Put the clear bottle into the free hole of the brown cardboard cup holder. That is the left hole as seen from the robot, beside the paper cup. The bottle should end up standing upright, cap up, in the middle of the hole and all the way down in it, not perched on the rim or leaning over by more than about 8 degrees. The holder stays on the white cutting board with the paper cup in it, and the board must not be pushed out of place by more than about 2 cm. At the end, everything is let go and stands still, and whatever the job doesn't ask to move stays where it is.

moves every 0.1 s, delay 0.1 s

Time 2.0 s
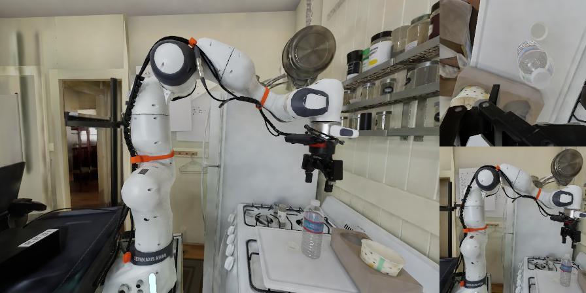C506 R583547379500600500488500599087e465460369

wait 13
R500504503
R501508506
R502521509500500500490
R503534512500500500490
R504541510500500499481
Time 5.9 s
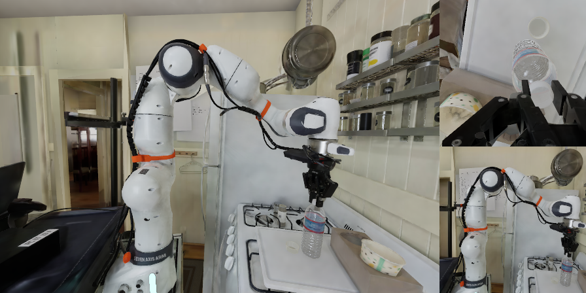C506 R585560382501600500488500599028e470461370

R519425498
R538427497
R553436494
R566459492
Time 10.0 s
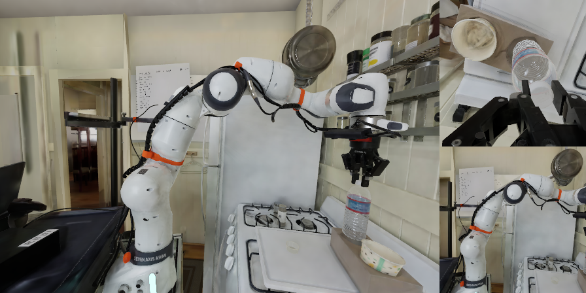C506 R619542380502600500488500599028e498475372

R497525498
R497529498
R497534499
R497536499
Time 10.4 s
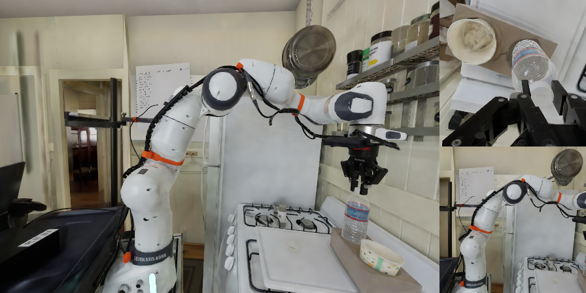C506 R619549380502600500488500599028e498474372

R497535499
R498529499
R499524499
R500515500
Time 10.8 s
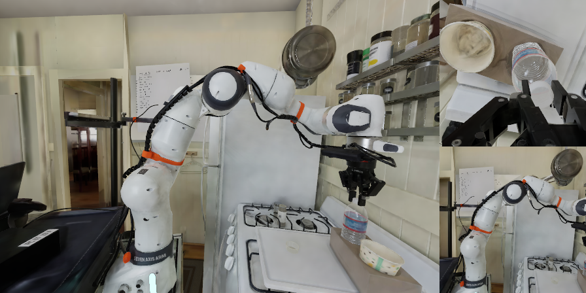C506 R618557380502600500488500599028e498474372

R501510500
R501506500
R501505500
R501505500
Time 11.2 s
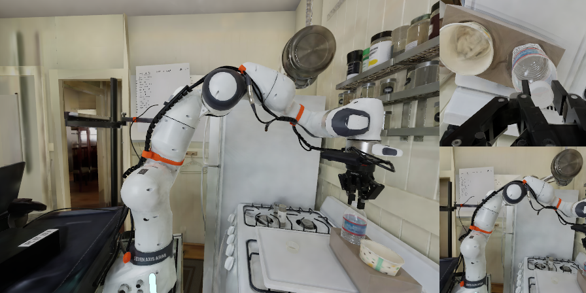C506 R618560380502600500488500599028e498474372

R501504500
R501504500
R500502499
R499501498
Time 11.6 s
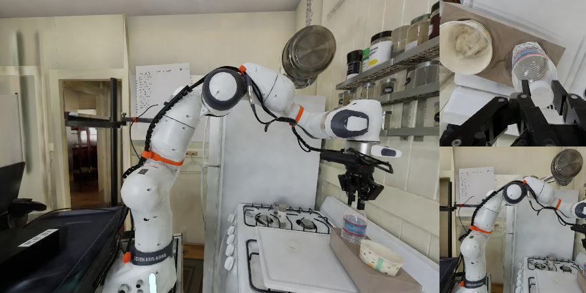C506 R618560380503600500488501599028e498474372

R499501497
R499501497
R499501497
R499501498
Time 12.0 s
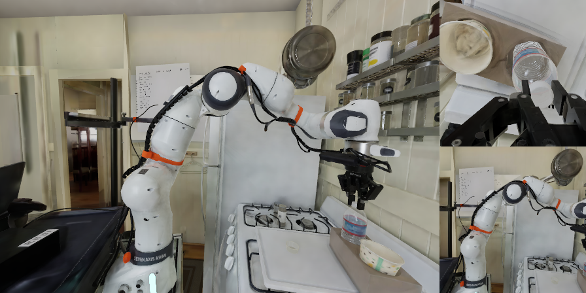C506 R619560380504600499489502599028e498474372

R499501498
R499501498
R499501498
R499501499
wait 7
R500500499500500500520
R500500499500500500520
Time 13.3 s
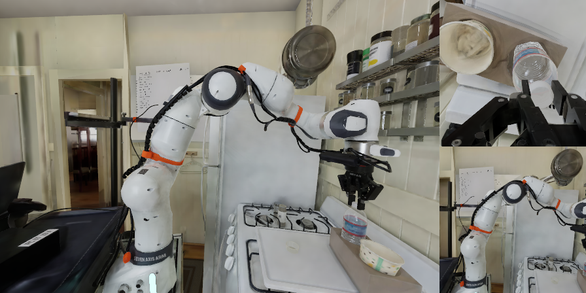C506 R618560380504600498489502599028e497474372

R499495499500500500540
R500489502501500500540
R499474504501499500540
R497461505501499500532
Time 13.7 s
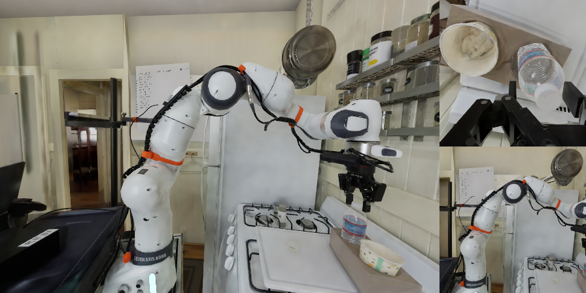C506 R618560378504600498489503599059e497474372

R492452505501499500523
R488449505501499500514
R487459505501499500505
R488470505
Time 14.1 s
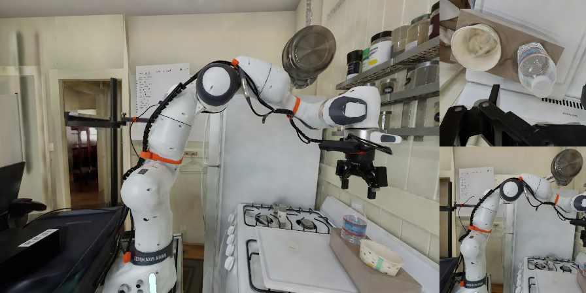C506 R616549378505600498489503599087e493471372

R493483505
R496492506
R498497506
R498498506
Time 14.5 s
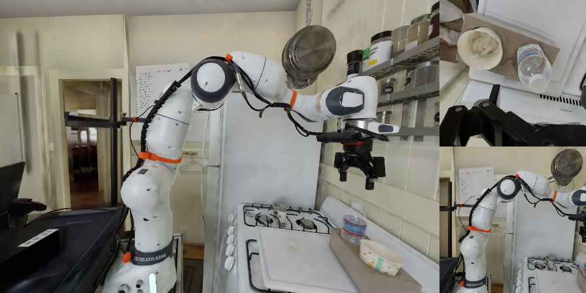C506 R614544378505600498489503599087e490470371

R499498506
R499497506
R499497506
R500497506
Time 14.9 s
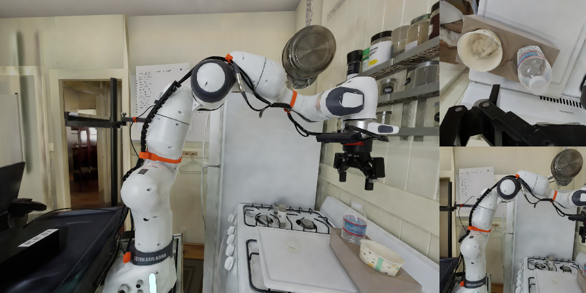C506 R613544378505600498489503599087e490470371

R501497505
R502497504
R502498502
R502499501
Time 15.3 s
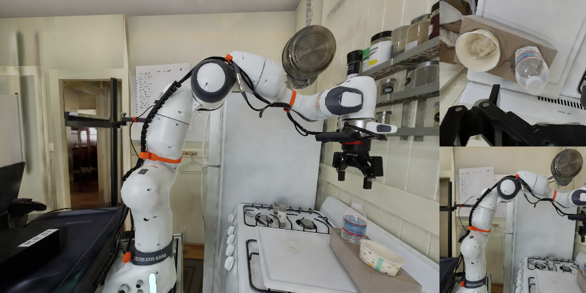C506 R613543379504600498488503599087e490470372

hold
hold
R501502501
R501502501
R501502500
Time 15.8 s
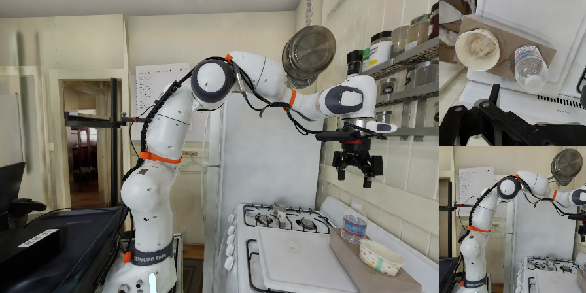C506 R613543379504600498488503599087e490470372

R501502500
R501502499
hold
hold
hold
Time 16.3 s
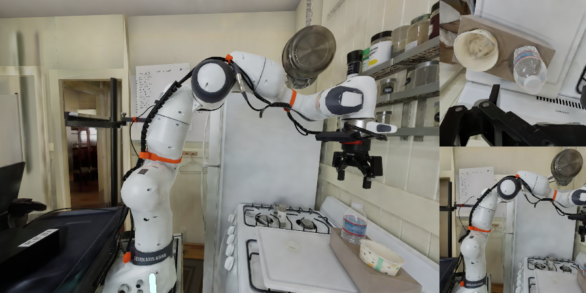C506 R613543379504600498488502599087e491470372

hold
hold
hold
hold
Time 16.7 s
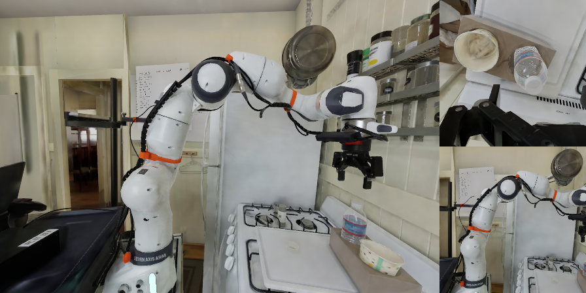C506 R613543379504600498488502599087e491470371

hold
hold
hold
hold
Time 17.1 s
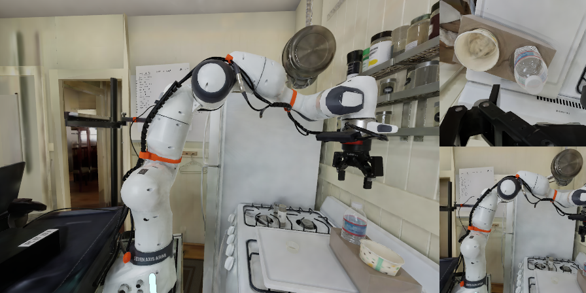C506 R613543379504600498488502599087e491470371

hold
hold
hold
hold
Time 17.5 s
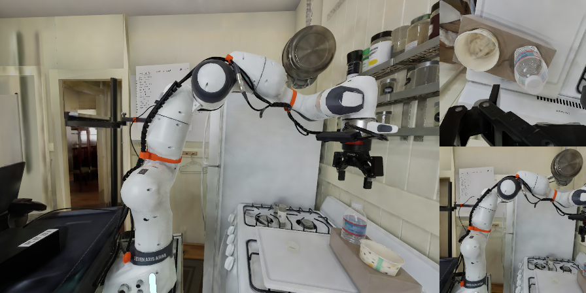C506 R613543379504600498488502599087e491470371

done
